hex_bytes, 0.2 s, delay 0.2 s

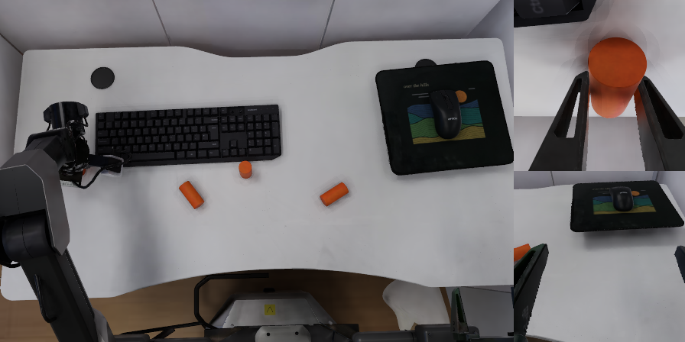R 384 720 -60, -2 12 99, 100 1 2, 92. L -428 925 205, -43 90 3, -6 1 -100, 28. Camera 945, 0 98 21, 100 0 0

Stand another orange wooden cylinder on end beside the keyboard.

8008008008008008000008817766688DA7F869BDAB
